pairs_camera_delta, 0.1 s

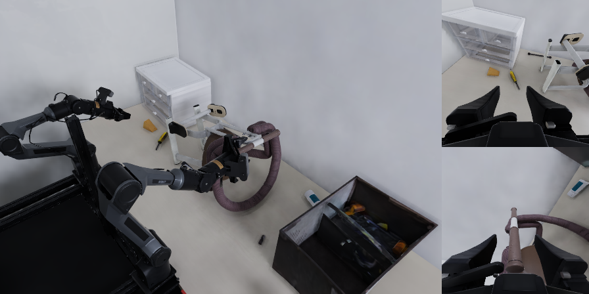R 78 11 1061, 65 -39 66, 12 90 41, 74. L -413 -140 1369, 56 7 82, 77 33 -55, 51. Camera 953, 0 -79 -61

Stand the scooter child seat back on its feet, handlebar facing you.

R: position x=+2 y=-3 z=+3 rotation rx=+0.2 ry=-0.1 rz=+0.2 grip=+1 | L: position x=+0 y=+0 z=+0 grip=+1
